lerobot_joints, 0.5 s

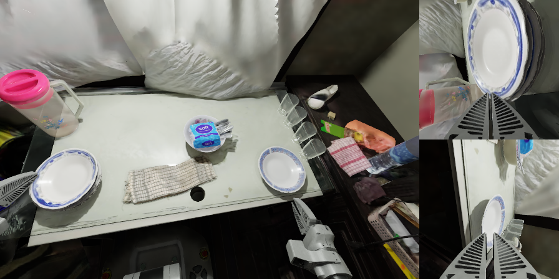R joints -107 -16 34 -114 -68 12 40, 270 -545 94, 84 -23 -49, 50 -2 87, 14. L joints 50 45 30 -48 46 -36 -13, 504 338 73, 79 -37 -49, -45 21 -87, 3. Base. Camera 222 -117 729, 47 -21 -86, -18 -97 14
{"right_j1.pos": -107.0, "right_j2.pos": -15.8, "right_j3.pos": 33.9, "right_j4.pos": -114.0, "right_j5.pos": -67.6, "right_j6.pos": 11.7, "right_j7.pos": 39.9, "right_grip.pos": 11, "left_j1.pos": 49.7, "left_j2.pos": 44.7, "left_j3.pos": 29.6, "left_j4.pos": -48.3, "left_j5.pos": 46.1, "left_j6.pos": -36.2, "left_j7.pos": -12.7, "left_grip.pos": 2, "forward.pos": 0.0, "left.pos": 0.0, "turn_left.pos": 0.0}

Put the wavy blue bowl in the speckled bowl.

{"right_j1.pos": -107.4, "right_j2.pos": -15.7, "right_j3.pos": 34.2, "right_j4.pos": -114.8, "right_j5.pos": -67.2, "right_j6.pos": 11.5, "right_j7.pos": 40.5, "right_grip.pos": 13, "left_j1.pos": 49.6, "left_j2.pos": 44.7, "left_j3.pos": 29.7, "left_j4.pos": -48.1, "left_j5.pos": 46.3, "left_j6.pos": -36.2, "left_j7.pos": -12.7, "left_grip.pos": 3, "forward.pos": -0.3, "left.pos": -0.2, "turn_left.pos": 0.0}
